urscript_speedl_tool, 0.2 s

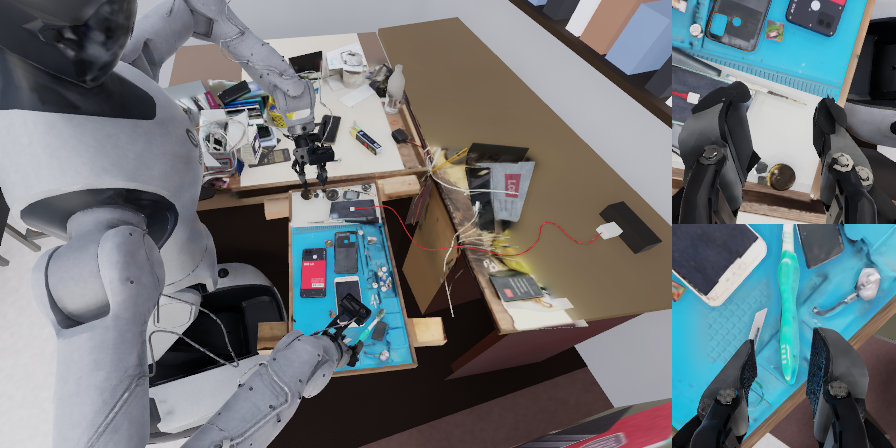R 35 858 229, 39 84 38, 75 -5 -66, 34. L -63 753 652, 19 79 -58, -94 -3 -35, 37. Camera 927, 0 83 56, 100 0 0

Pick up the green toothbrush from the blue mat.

speedl(in_tool([-0.012, 0.011, -0.001, 0.00, -0.03, 0.00]), a=5) # right
rq_move(184) # right
speedl(in_tool([0.097, 0.040, 0.022, -0.23, 0.11, 0.37]), a=5) # left
rq_move(173) # left
